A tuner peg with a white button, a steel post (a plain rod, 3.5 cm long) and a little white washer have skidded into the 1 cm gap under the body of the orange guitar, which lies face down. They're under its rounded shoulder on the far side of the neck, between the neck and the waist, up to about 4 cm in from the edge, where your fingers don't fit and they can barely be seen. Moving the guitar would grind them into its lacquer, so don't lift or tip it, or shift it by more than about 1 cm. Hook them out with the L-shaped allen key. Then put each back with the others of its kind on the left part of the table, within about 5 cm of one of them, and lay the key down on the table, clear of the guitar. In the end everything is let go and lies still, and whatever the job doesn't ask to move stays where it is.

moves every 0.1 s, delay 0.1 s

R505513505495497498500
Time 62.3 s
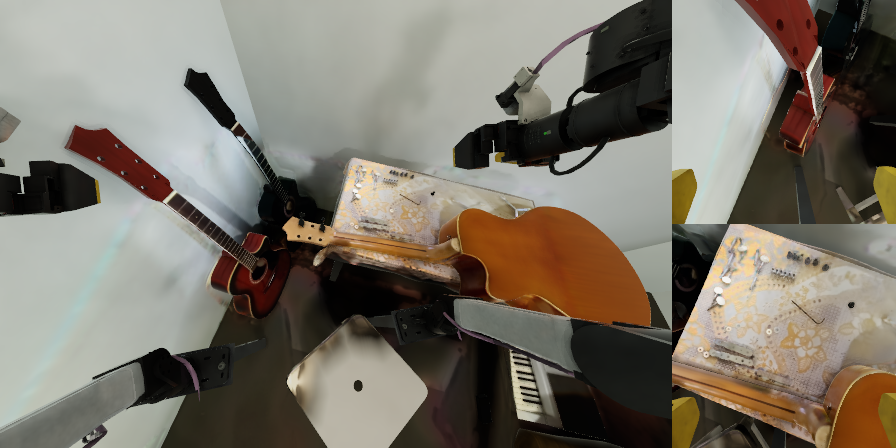C562 R579562324491585552599500516094 L402568289488589543598506516094

R511526510490495496500
R514534513487494495500
R515540515484493495500
R515539513484491494500
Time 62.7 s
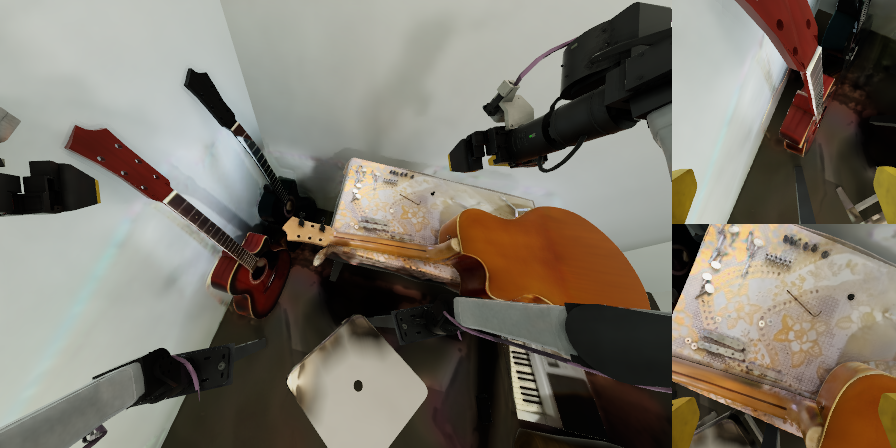C562 R582571328492591542598499521094 L402568289488589543598506516094

R515534511486491494500
R517535510485491493500
R518535510485491493500
R517533509485492493500
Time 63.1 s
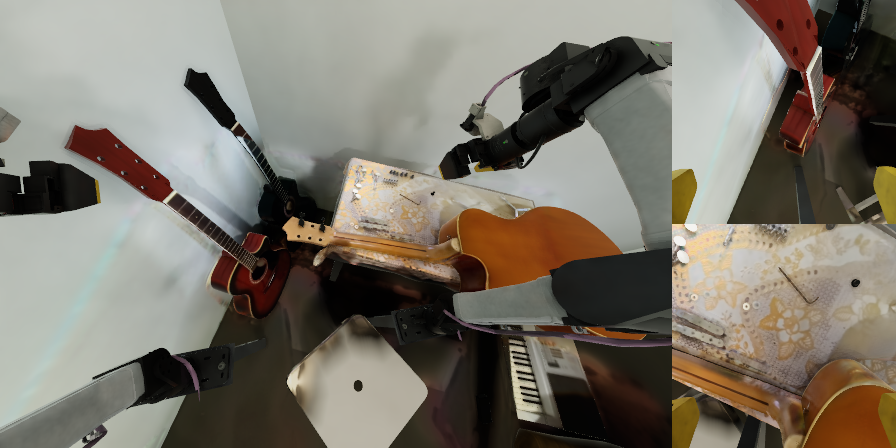C562 R586584333494596526596497530094 L402568289488589543598506516094

R518533510485492493500
R519531511485491493500
R518528510486492493500
R519531509485492493500
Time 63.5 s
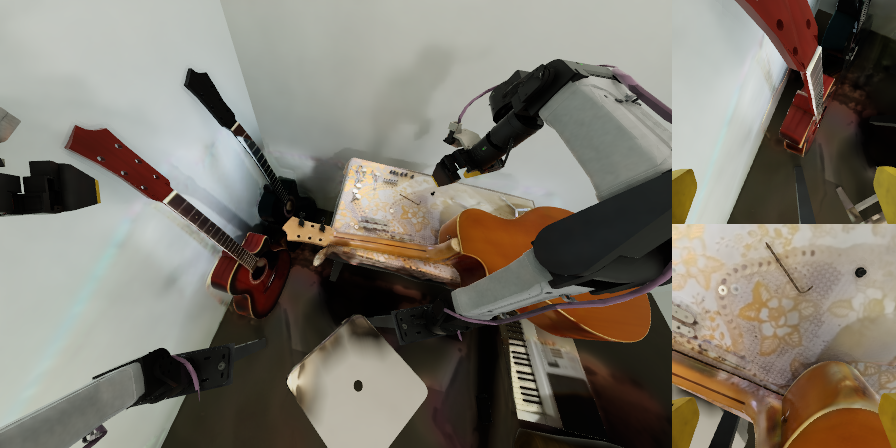C562 R590596339498599512593497538094 L402568289488589543598506516094

R518531507484492494500
R518528506484492494500
R514519501487494495500
R512514497488495496500
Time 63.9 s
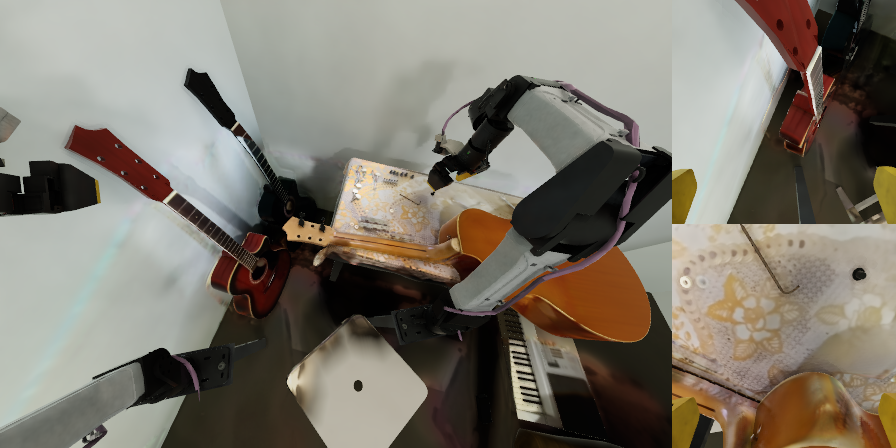C562 R594607344504600500589497545094 L402568289488589543598506516094

R510511495489495497500
R510511496489496497500
R509513495489497497500
R508511493489497498500
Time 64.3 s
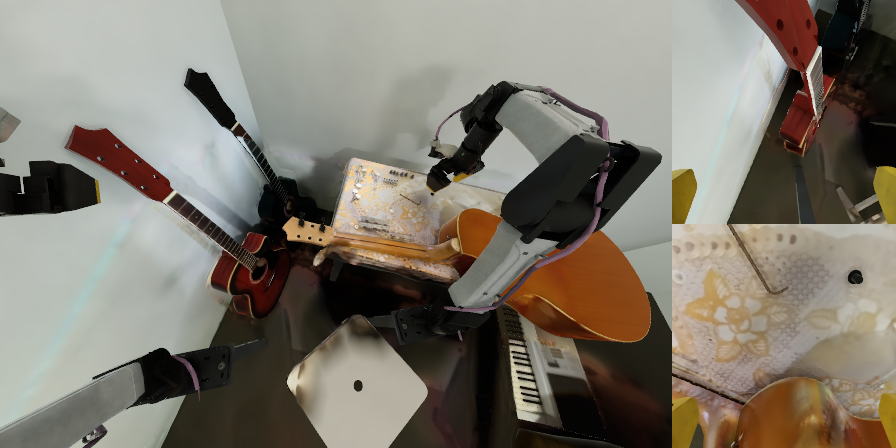C562 R596611346507600494588497548094 L402568289488589543598506516094

R507508493490498498500
R507506493491498498500
R507506492491498498500
R506507492490498499500
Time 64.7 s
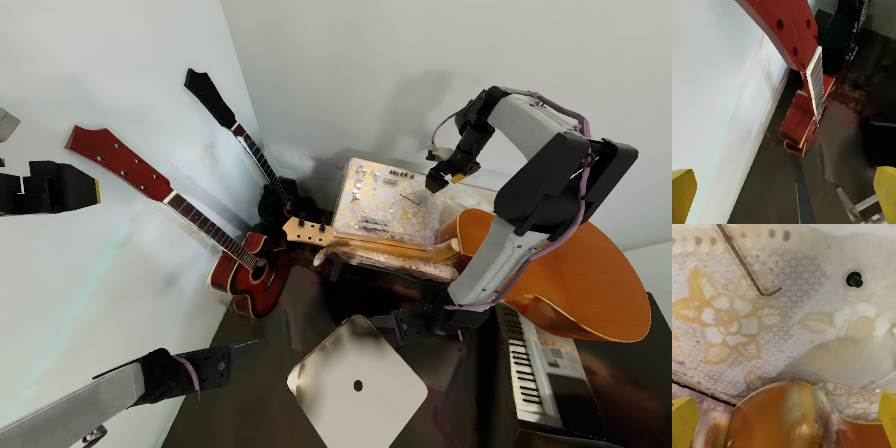C562 R598614347509599491586497550094 L402568289488589543598506516094

R505505491491498499500
R504503491492499499500
R504500489493499500500
R503499489493499500500
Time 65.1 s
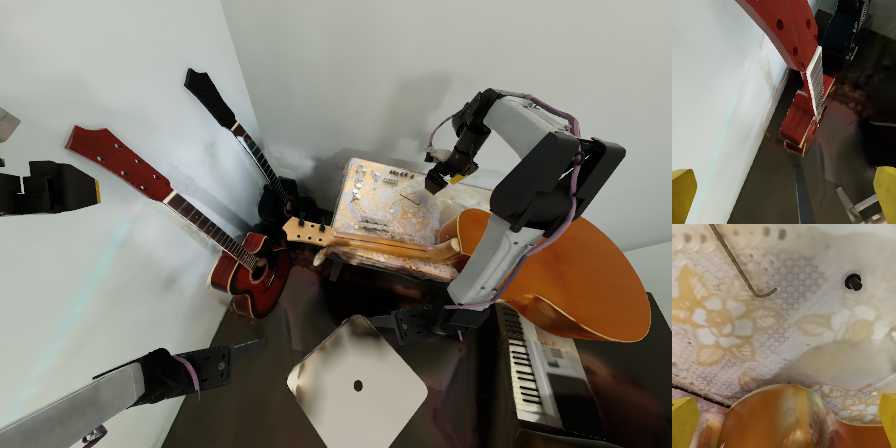C562 R598616348510599489586497551094 L402568289488589543598506516094

R503500489493500500500
R503500489493500500500
R502501490494500500500
R501500492495500500500
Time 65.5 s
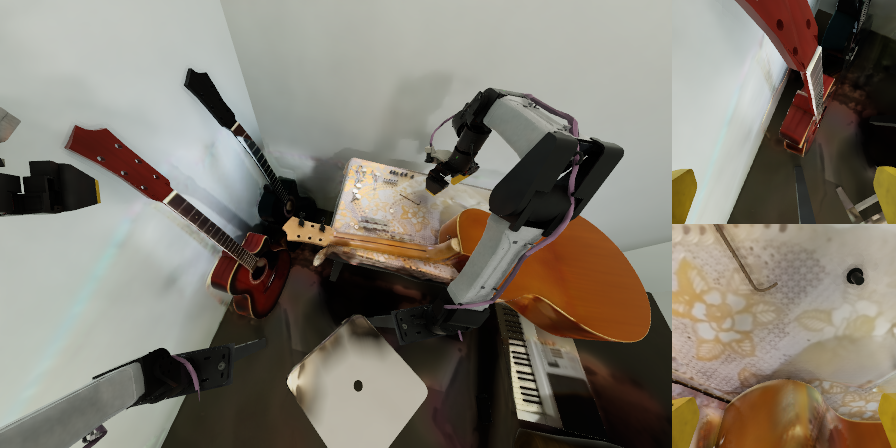C562 R599616347510598486586499552094 L402568289488589543598506516094

R500499495
R500499498
hold
hold
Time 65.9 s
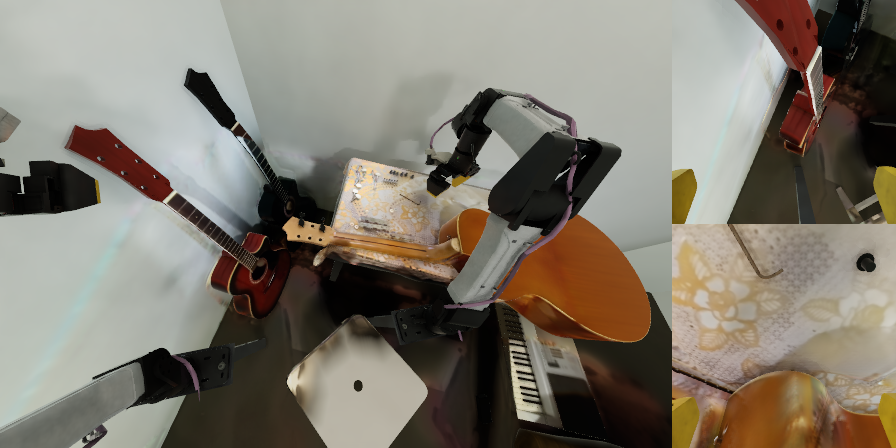C562 R599615345510598483586500552094 L402568289488589543598506516094

hold
hold
R501515500496500497500
R503530499491500494500
R502529499491500495500
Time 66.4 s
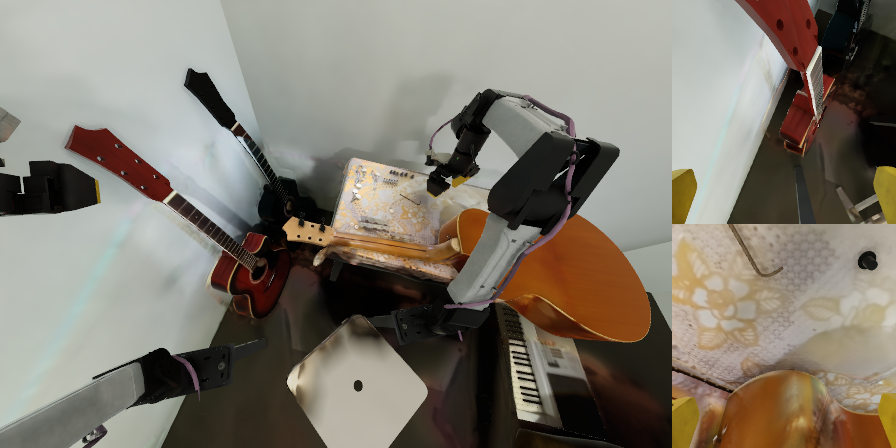C562 R600618345512597479585501552094 L402568289488589543598506516094

R503532499490501494500
R501527501492501493500
R500524502493501492500
R498517501495500494500
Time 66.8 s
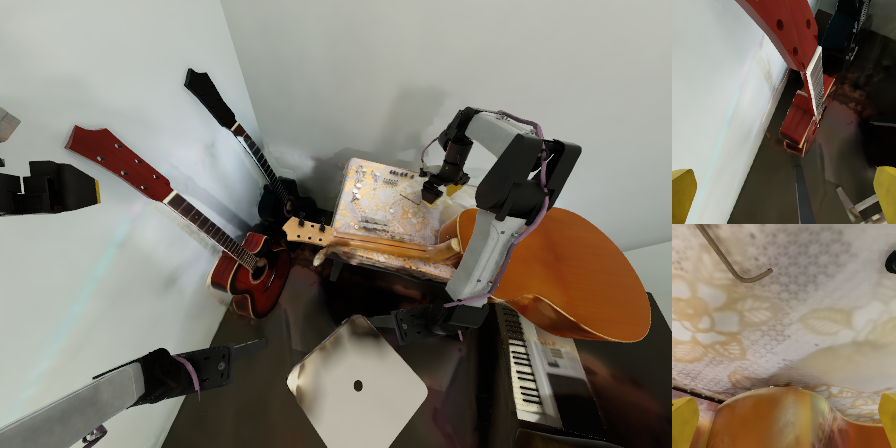C562 R602630344517593468586502551094 L402568289488589543598506516094

R498513500496500495500
R498510500497500495500
R499511500496501495500
R498512500496500496500
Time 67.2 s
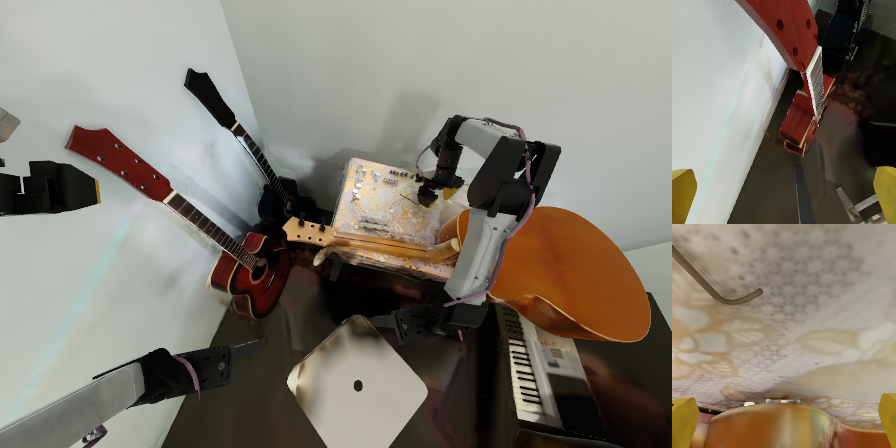C562 R602634344520591464586501551094 L402568289488589543598506516094

R497511499496500496500
R497508498496500496500
R496507498496500496500
R496508498496500497500
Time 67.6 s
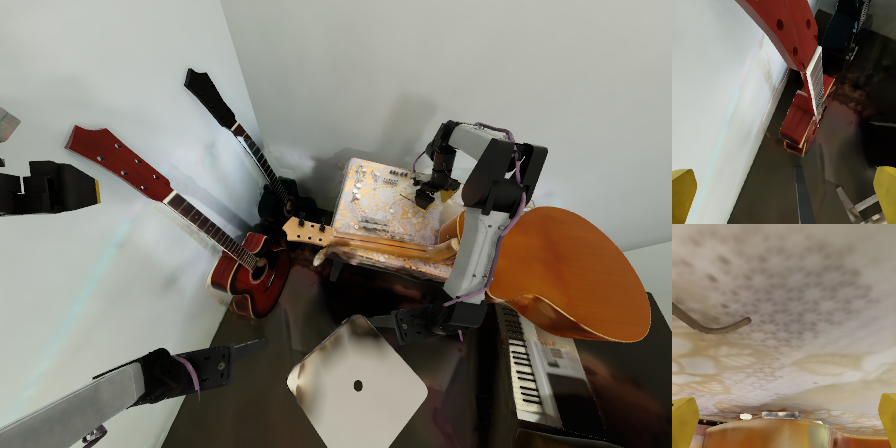C562 R603638345523589461586500551094 L402568289488589543598506516094

R496506497496500497500
R496503496497500498500
R496499497
R496498497
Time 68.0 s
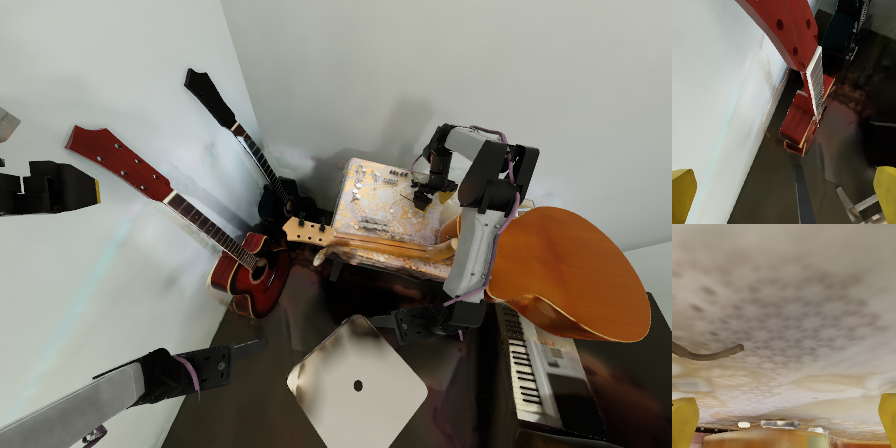C562 R603640344524588459586500551094 L402568289488589543598506516094

R496498497
R495498497
R496498497
R497499498
R499499498
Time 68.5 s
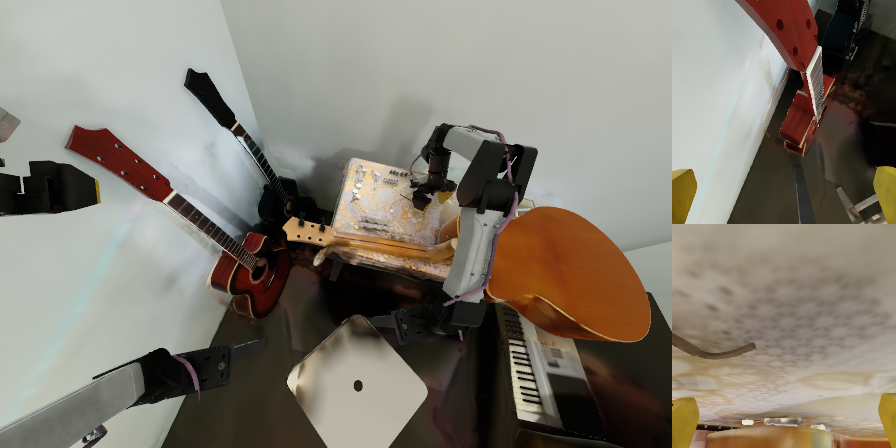C562 R602639344525588458586500551094 L402568289488589543598506516094

hold
hold
hold
R489494506502495502472
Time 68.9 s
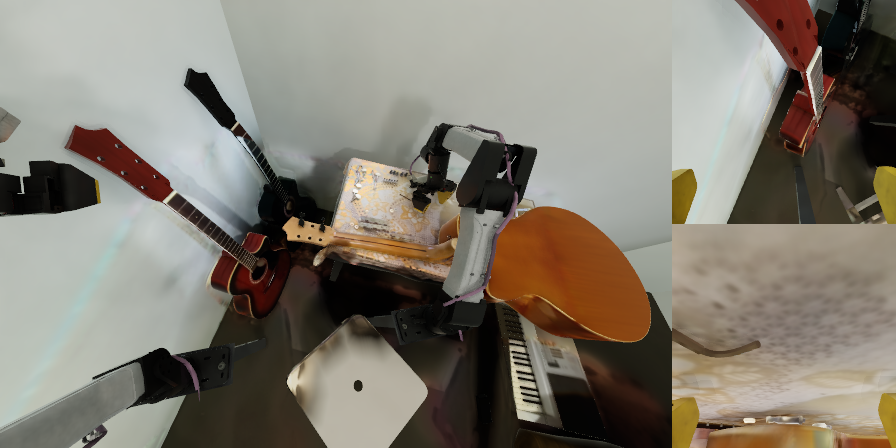C562 R602639344525587458586500551094 L402568289488589543598506516094

R477487513504489504472
R476487514504489504485
R470485520506485506478
R468485522508484507478
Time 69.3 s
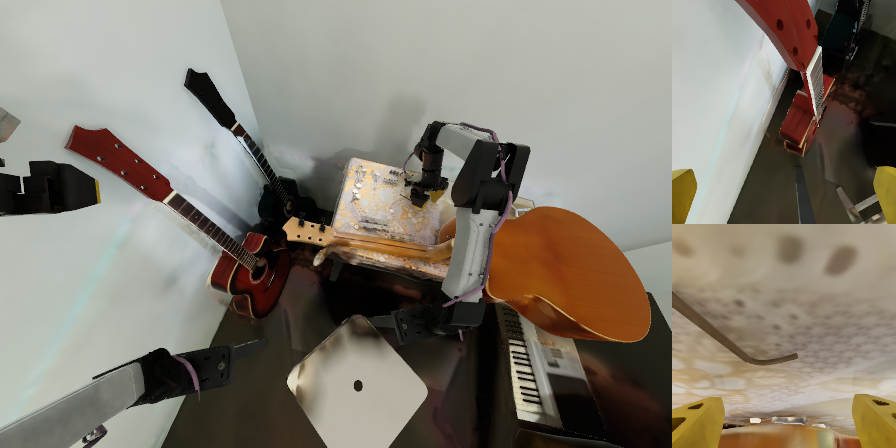C562 R595638347528588462581500559056 L402568289488589543598506516094

R476487517507488507488
R474491518507488507487
R475492521509488508488
R475493524510488508494
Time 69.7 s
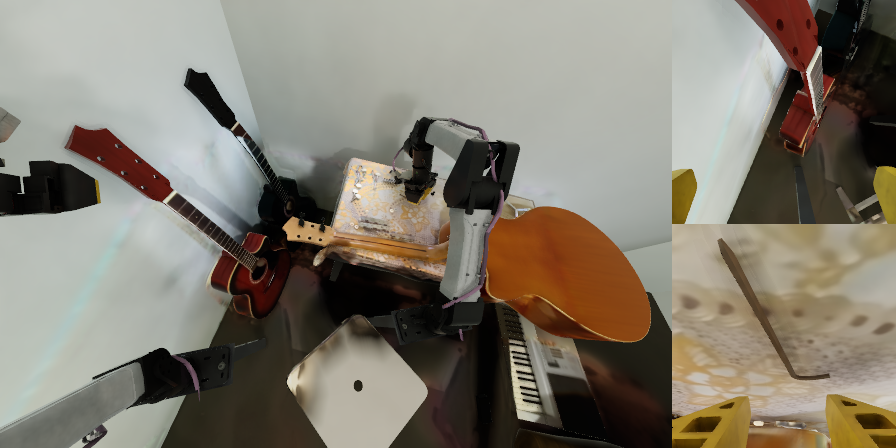C562 R588637350529590466572503569034 L402568289488589543598506516094

R480494521509491507500
R482494520509492506488
R484495519509493506488
R484496518509493506493
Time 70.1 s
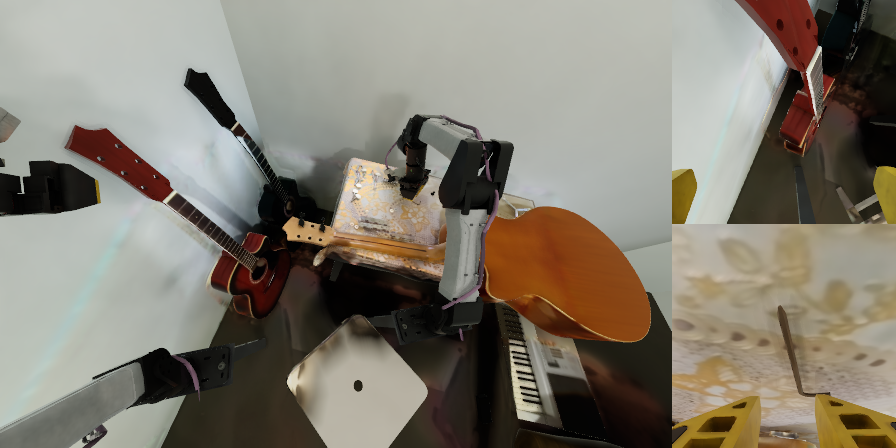C562 R583637352528592472566503575022 L402568289488589543598506516094

R485496518509493506500
R485496517508494506500
R486495516507495505500
R486495515507495505500
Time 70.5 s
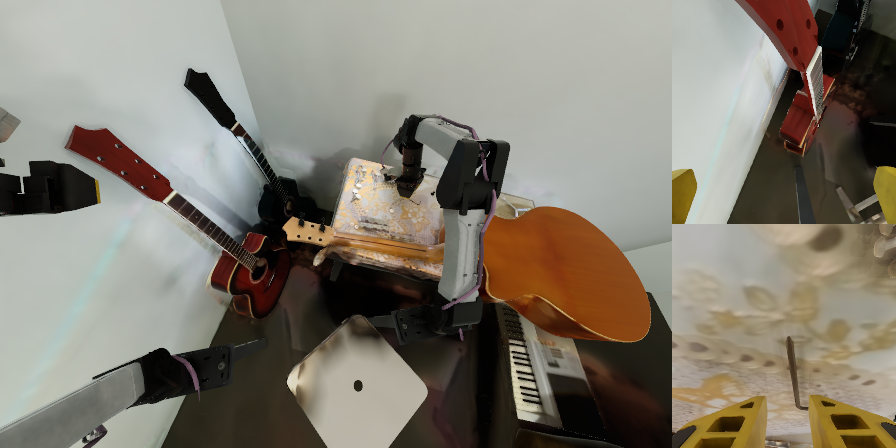C562 R580638354528593475562502578022 L402568289488589543598506516094

R486495516507494505500
R488497514507496505500
R491496513506497505500
R493496512506498505500
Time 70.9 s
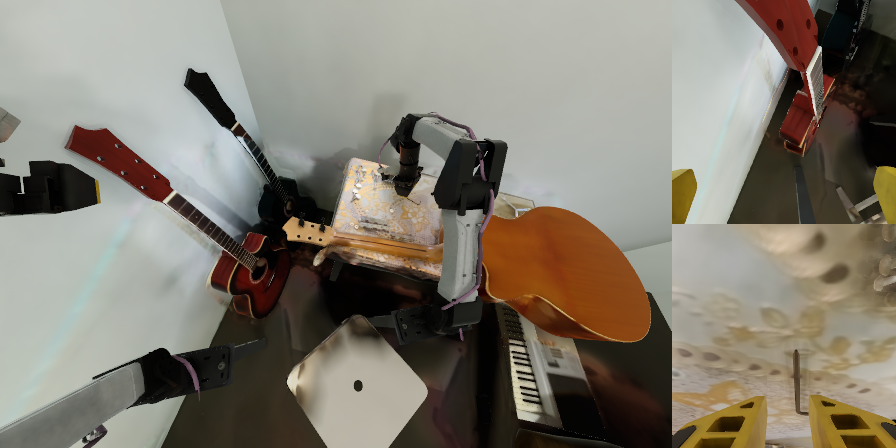C562 R578638356528593478559502580022 L402568289488589543598506516094

R494496511506498504500
R494496511506499504500
R495496511506499504500
R495495509505499503500
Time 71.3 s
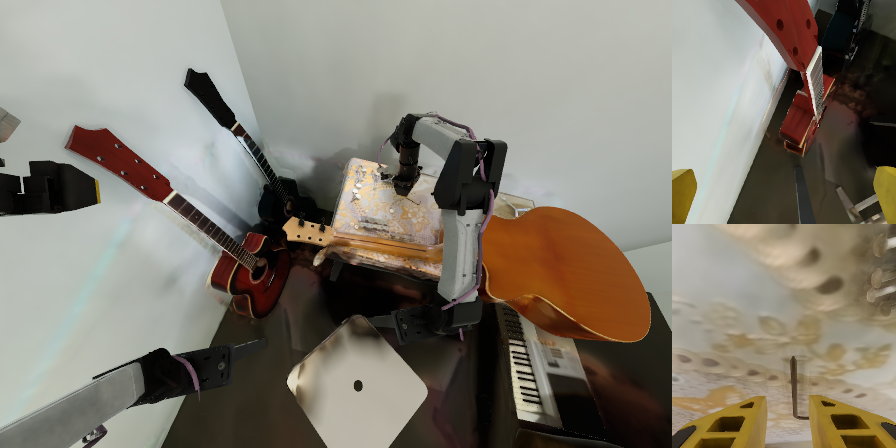C562 R577638357527594479559501581022 L402568289488589543598506516094

R497494506504499503500
R498494504503499502500
R499493503
R500494501
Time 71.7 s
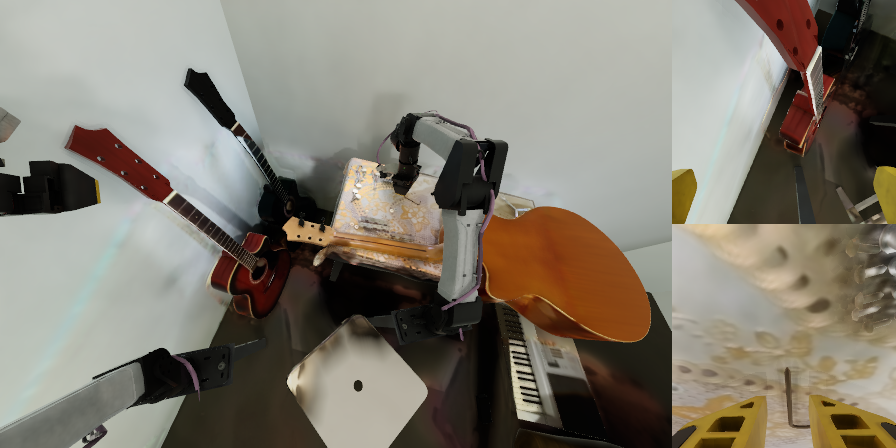C562 R576637358524595482558500582022 L402568289488589543598506516094

R501497500
hold
hold
hold
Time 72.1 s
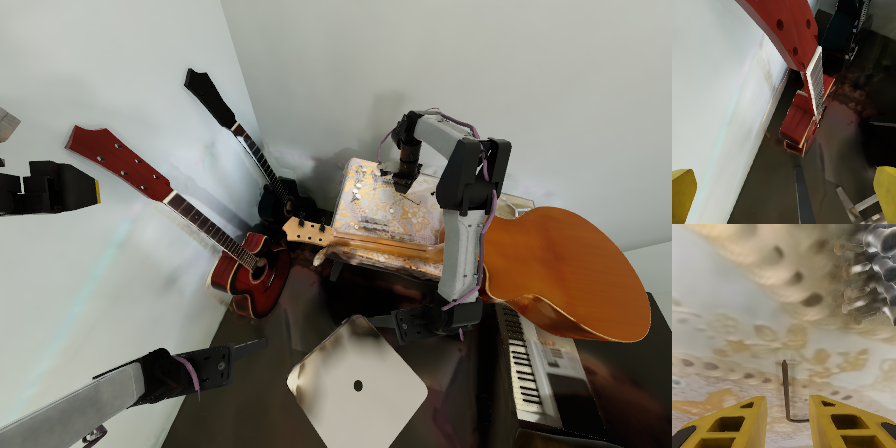C562 R576636359524596483558500582022 L402568289488589543598506516094

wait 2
R500505501
R499508502500500499500
R498510503501499500500
R498512504
R498514501
R499516497498499499500
R499518495497500499500
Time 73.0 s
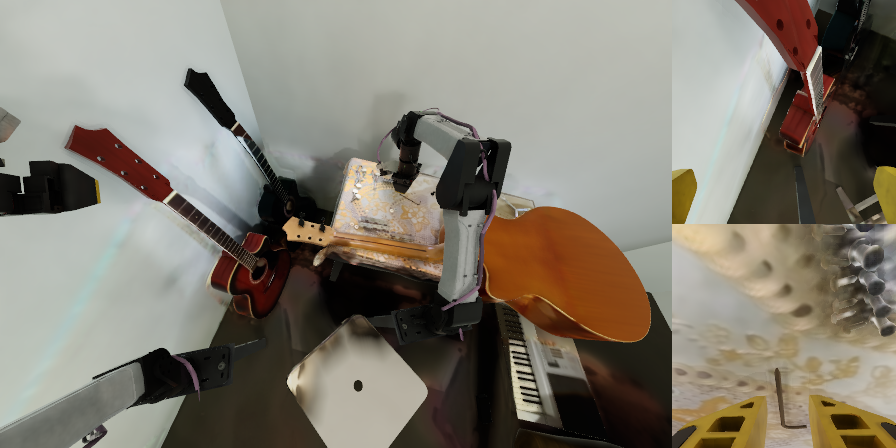C562 R576638360524596485558499582022 L402568289488589543598506516094

R499514496
R499513497
R499512496
R499512496
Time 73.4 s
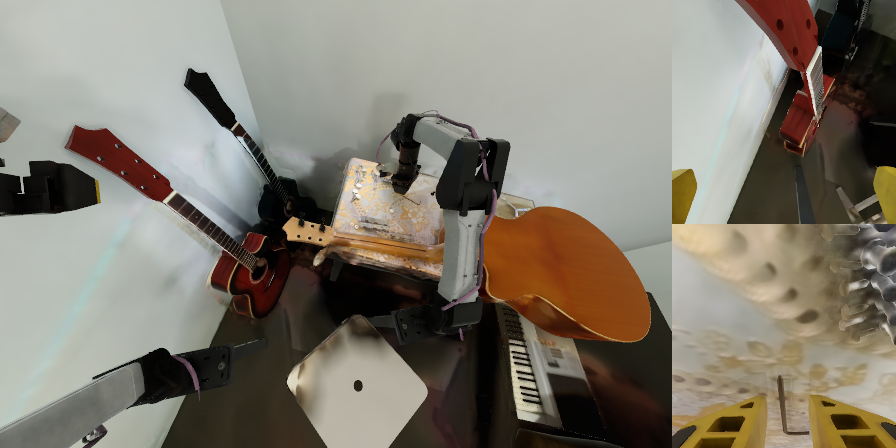C562 R576639359524596485558498582022 L402568289488589543598506516094

R499512496
R499511497
R499509497
R499509498
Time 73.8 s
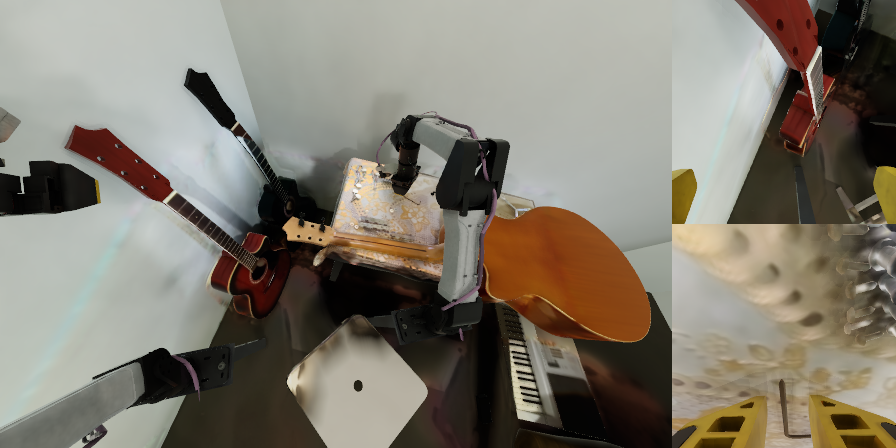C562 R576639359524596485557499582022 L402568289488589543598506516094

R499508498
R499507498
R500506498
R500503499
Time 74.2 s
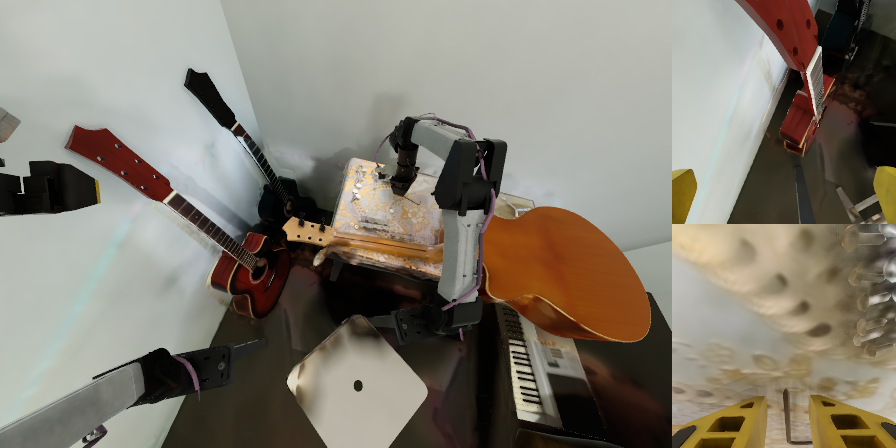C562 R575641359524596483557500582022 L402568289488589543598506516094

hold
hold
R500501500499500500478
R500501499499500500478
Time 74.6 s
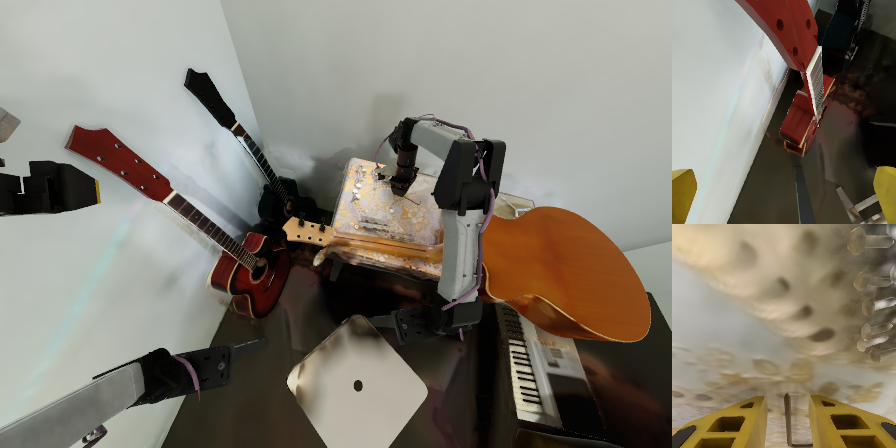C562 R576641359525595484557499582006 L402568289488589543598506516094

R500501499499500500493
hold
hold
hold
hold
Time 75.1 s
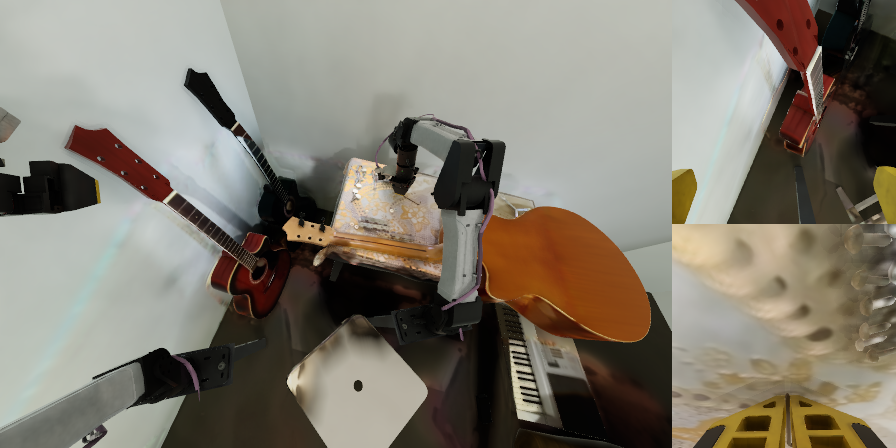C562 R576641359525595483557499582002 L402568289488589543598506516094

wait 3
R501492493
R501483486
R502483472
R503484460
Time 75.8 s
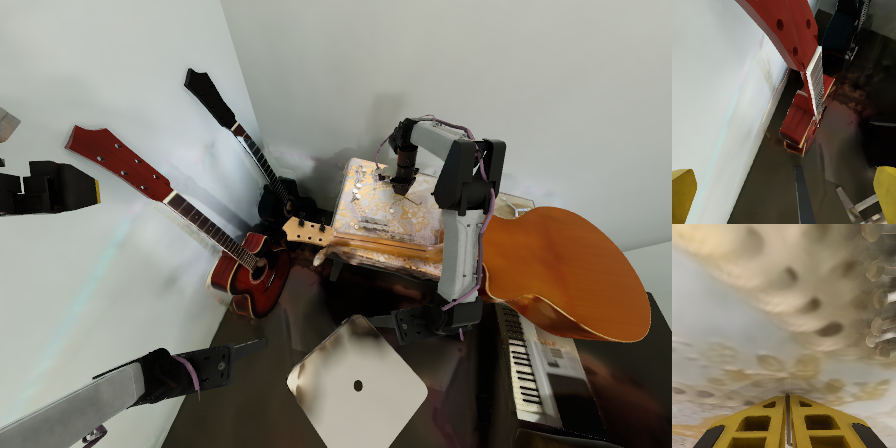C562 R576641355525595480557502582002 L402568289488589543598506516094

R503484462504500501498
R502484469509500502498
R501484474512501503498
R500482478513501504498
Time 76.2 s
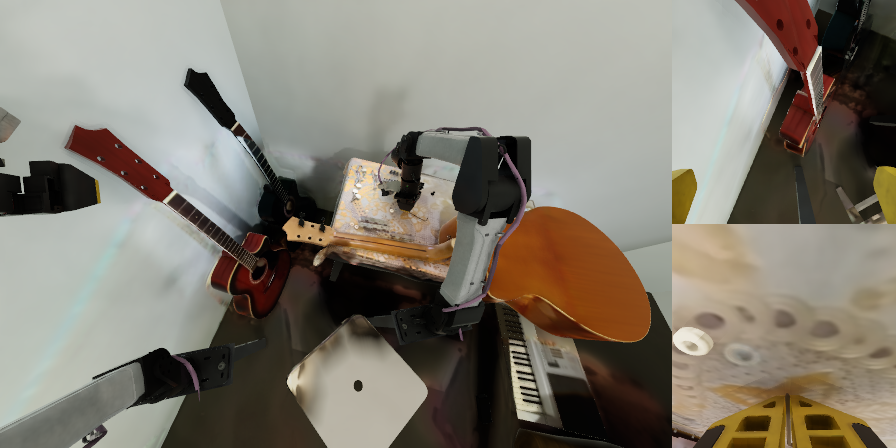C562 R578641336525593474557508582002 L402568289488589543598506516094

R500481483514501504498
R500483488514500505498
R500485490513500504498
R500486494512500504498
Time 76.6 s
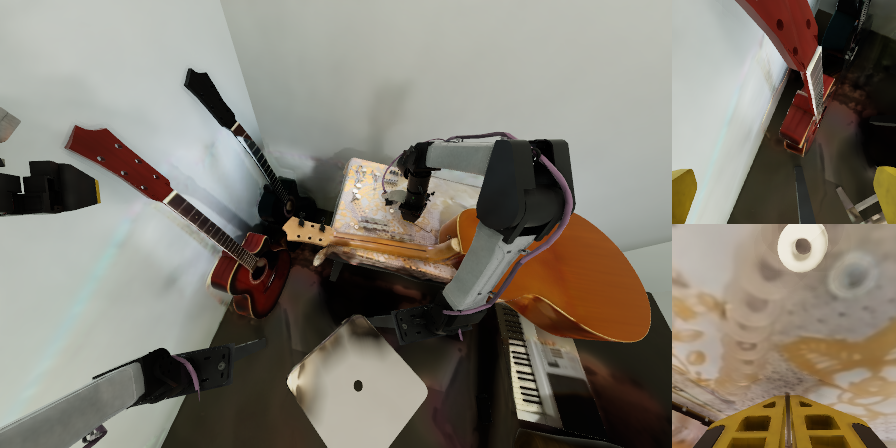C562 R578639327522595478558506582002 L402568289488589543598506516094

R501487497511500503498
R501487499510500503498
R501488501509500503498
R501490503509500502498
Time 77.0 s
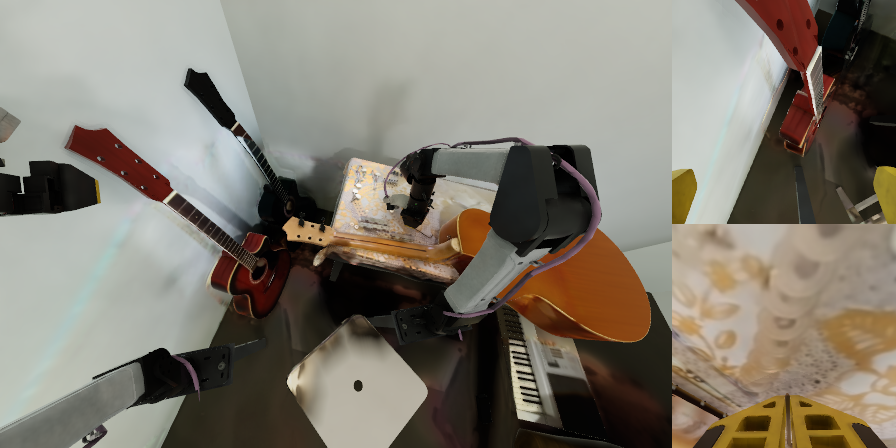C562 R578639323520596480558505581002 L402568289488589543598506516094

R501493504508499502498
R502495504508499501498
R502496505508499501498
R502493506508499501498
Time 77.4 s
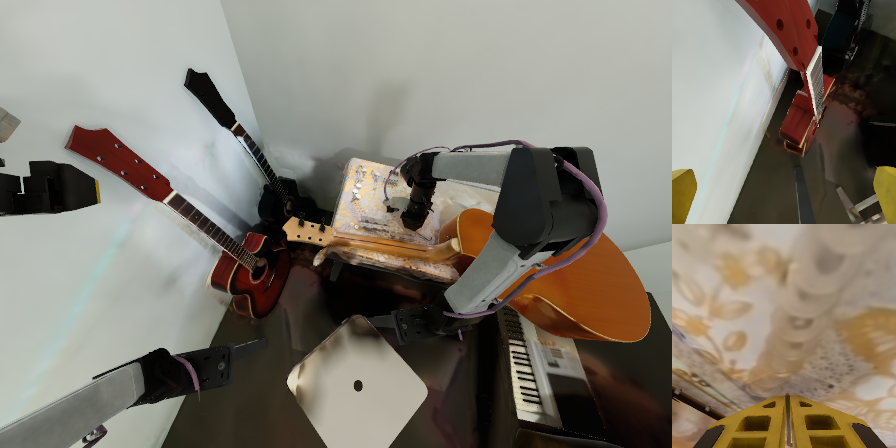C562 R578641322519596480558505581002 L402568289488589543598506516094

R502491508508499501498
R501491508508500501498
R501491508508500501498
R501491508508499501498
R501491508508500501498
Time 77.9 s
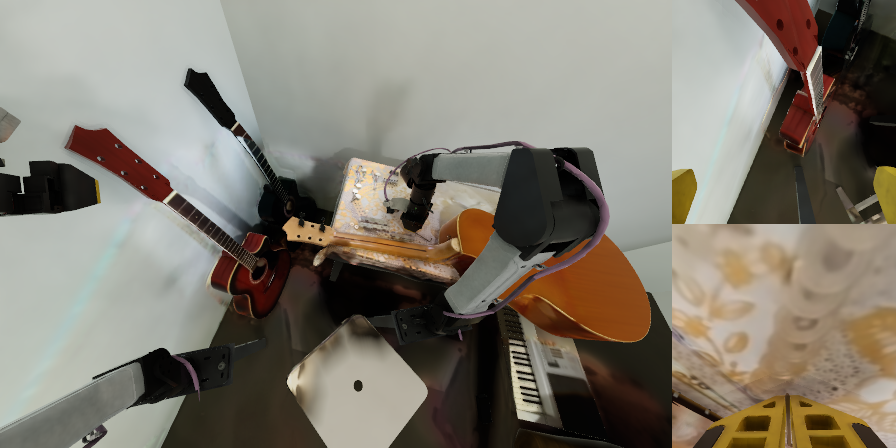C562 R578640321519596482558504582002 L402568289488589543598506516094

R501491508507500501498
R501493506504500501498
R502496502
R502499500
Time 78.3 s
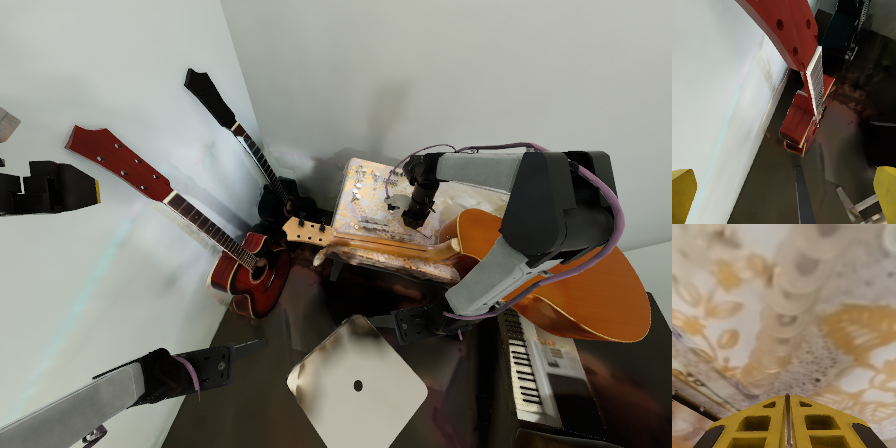C562 R578638324518598488557499582002 L402568289488589543598506516094

hold
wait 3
R504501498500502500498
R508502497500504499498
R514503495499507499498
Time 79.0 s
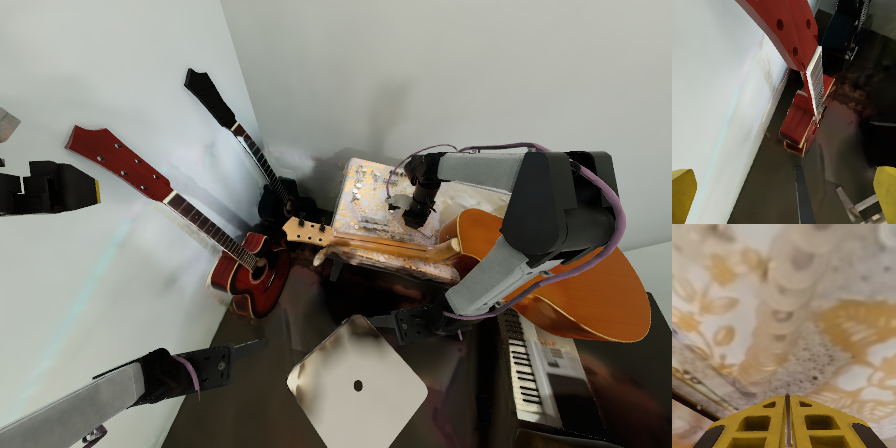C562 R579638324518598488559500581002 L402568289488589543598506516094

R518504494499508499498
R521505493499508498498
R522505492498508498498
R522504493499506497498
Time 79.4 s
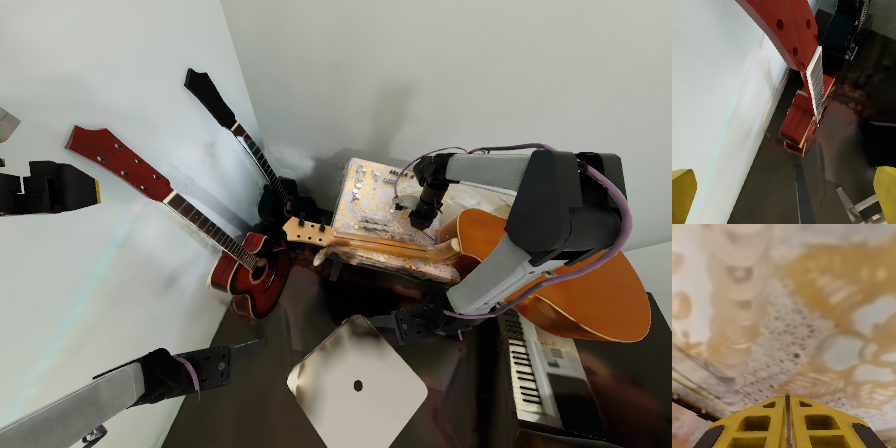C562 R585639322517597485565501576002 L402568289488589543598506516094

R522503494499504497498
R518504496
R515504498500499498498
R509505503502497500498
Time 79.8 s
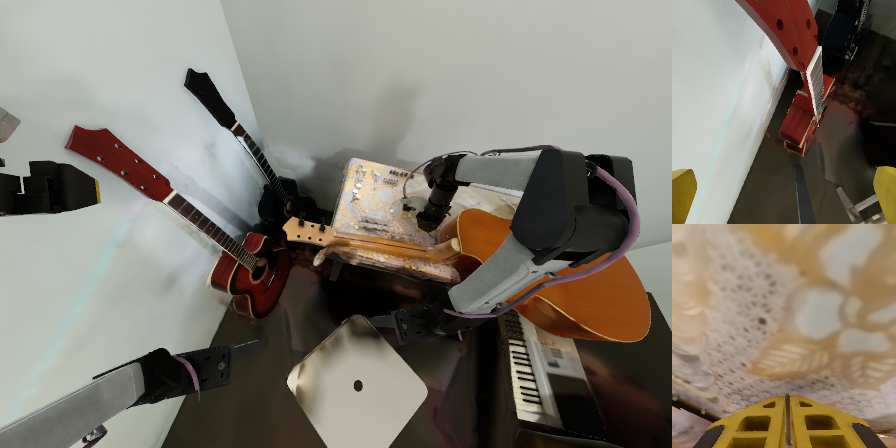C562 R591639321516597483569501572002 L402568289488589543598506516094

R504506506503497501498
R500504507503494502498
R498504509503492502498
R493504511503487501498
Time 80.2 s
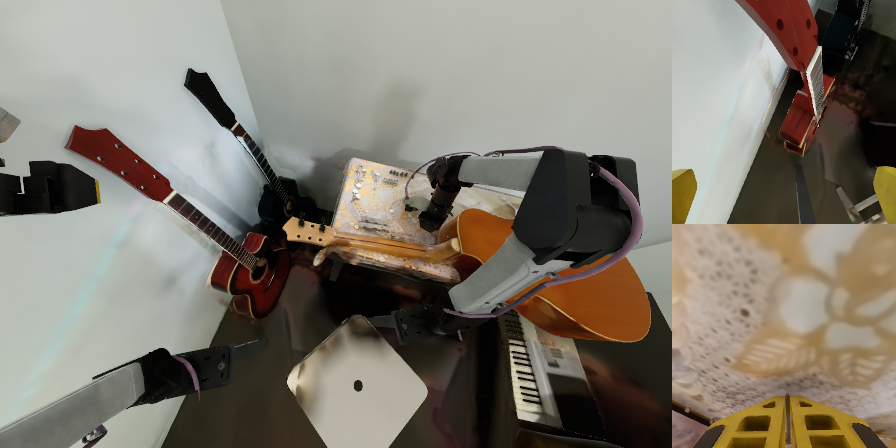C562 R592640322516597484566501575002 L402568289488589543598506516094

R488504513503483501498
R482504513503480500498
R477504512503479500498
R475505510502480499498
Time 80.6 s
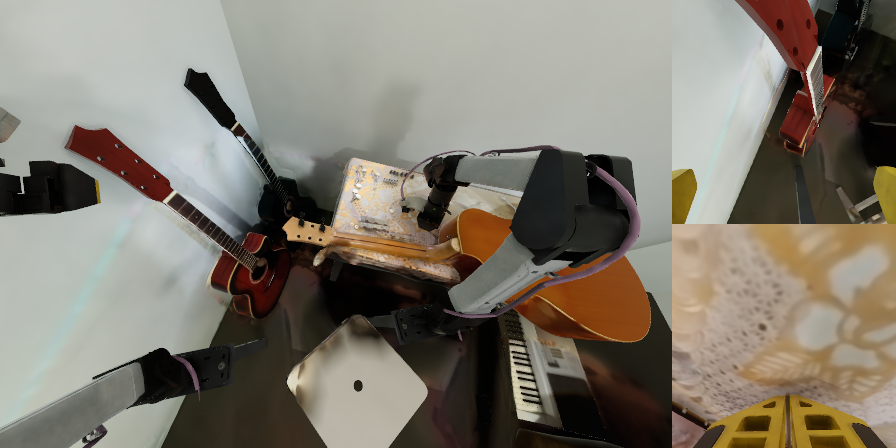C562 R588640324518598488553501585002 L402568289488589543598506516094

R476505506501482499498
R477504504501484499498
R478504503501486499498
R478503503501489501498
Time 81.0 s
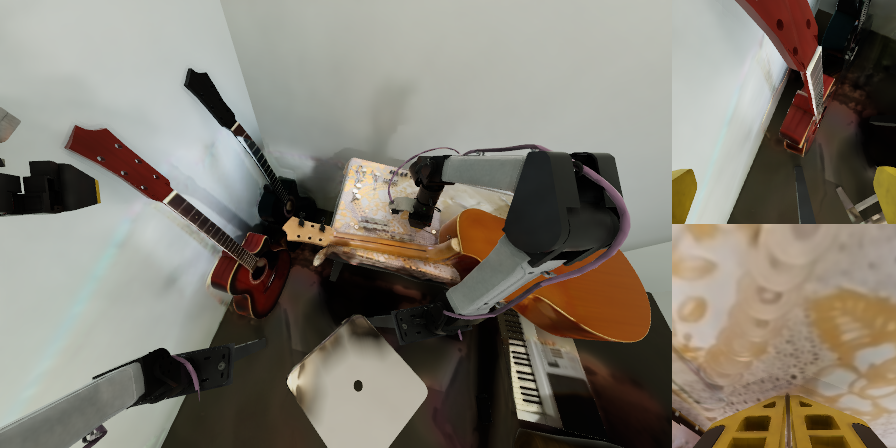C562 R580640325520598491538500592002 L402568289488589543598506516094

R477502503501490502498
R477501504502493504498
R475500506502495505498
R473498508503498508498
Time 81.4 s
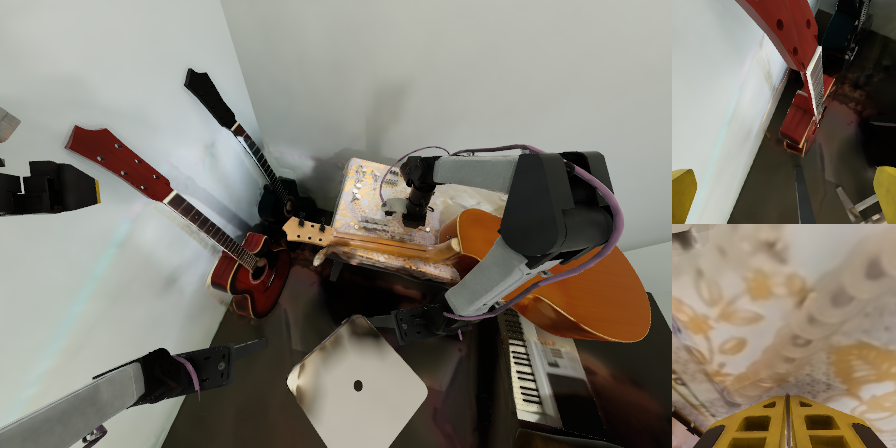C562 R575640325520598493531500595002 L402568289488589543598506516094

R471496511504500510498
R472495512505504511498
R474495512505506511498
R477495511504506510498
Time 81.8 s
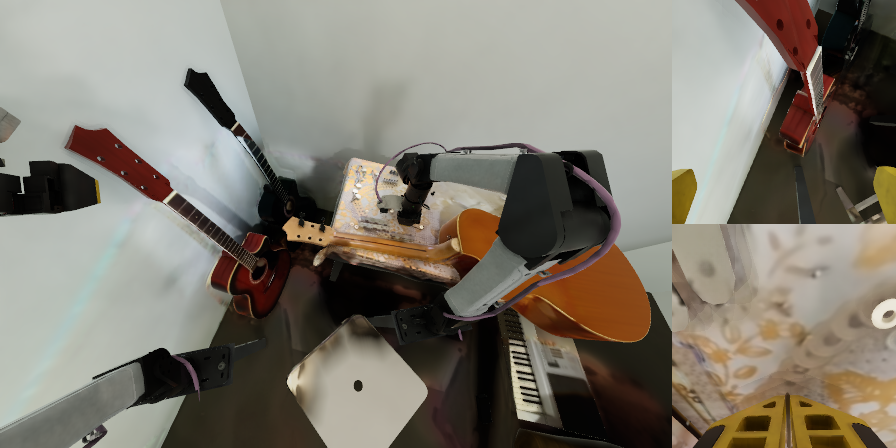C562 R570639328513599495532500595002 L402568289488589543598506516094

R478495511504506509498
R480495510504506509498
R483496509503506507498
R489497505502504503498
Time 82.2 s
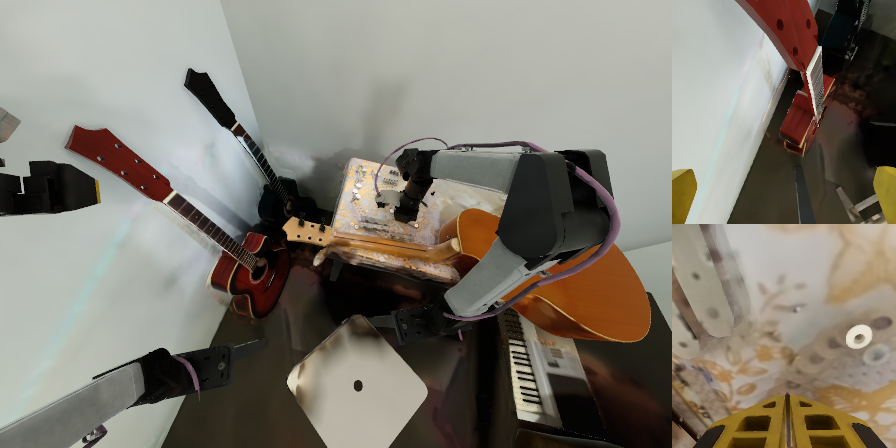C562 R567637330507600497537500593002 L402568289488589543598506516094

R494497503501503501498
R498497500500501498498
R499497500
R498497500
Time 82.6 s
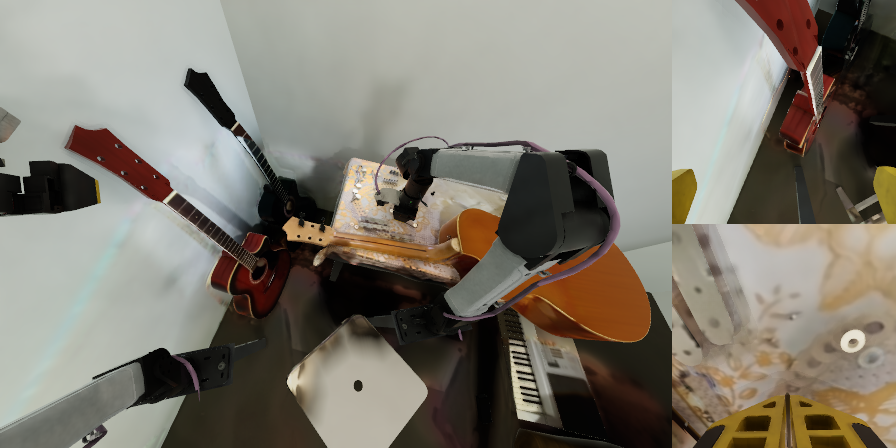C562 R566637330506600497539501592002 L402568289488589543598506516094

R498498501
R498498501
R498498502
R498498502
R498498502
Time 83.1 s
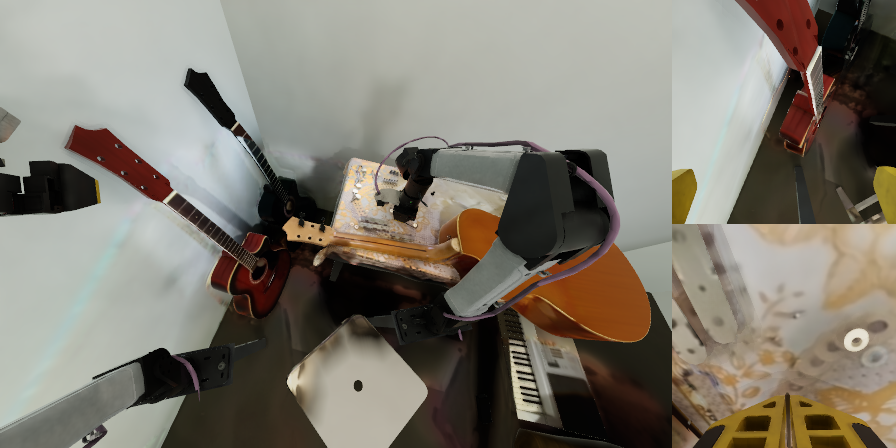C562 R566637330506600497539501592002 L402568289488589543598506516094

R499499501
hold
hold
hold
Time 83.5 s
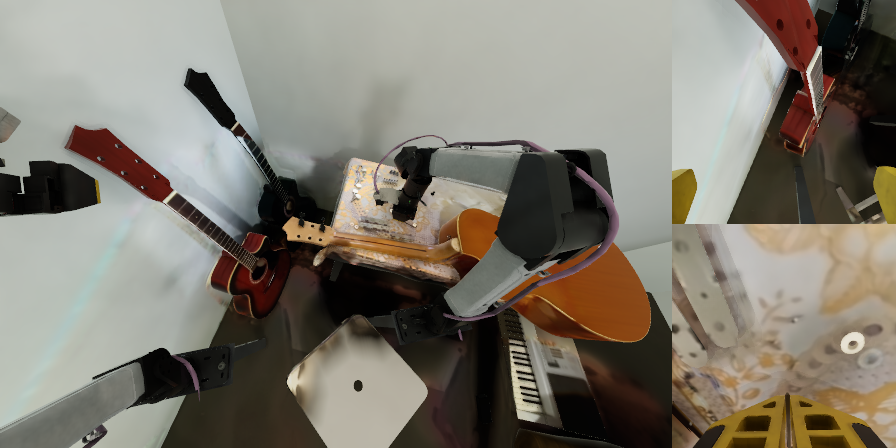C562 R566636330507600497539500592002 L402568289488589543598506516094

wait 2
R504491503499503499498
R508483505499505499498
R518486512498512498498
R529496514496519497498
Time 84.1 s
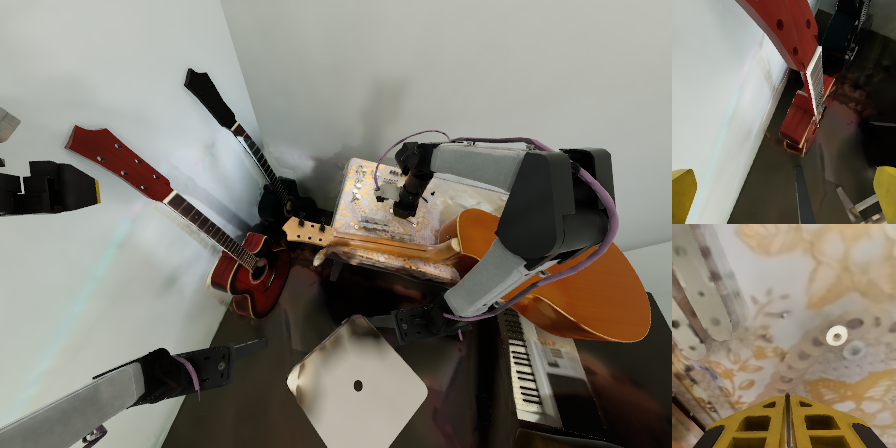C562 R566632333507600499541498591002 L402568289488589543598506516094

R538505515494524496498
R541513514492525495498
R539515513491525495498
R537513514492525495498
